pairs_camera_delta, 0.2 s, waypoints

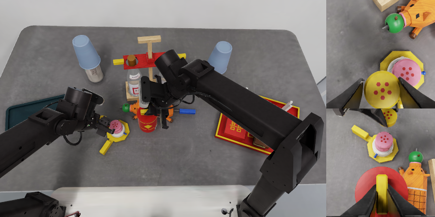R -50 9 650, -58 42 69, -10 -89 45, 12. L -212 41 711, 19 3 98, 89 42 -18, 42. Camera 747, 3 -46 -89

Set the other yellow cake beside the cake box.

R: position x=+0 y=+0 z=+0 rotation rx=-0.1 ry=+0.0 rz=-0.1 grip=-12 | L: position x=-43 y=+17 z=+17 rotation rx=-0.7 ry=+0.4 rz=+1.5 grip=-42
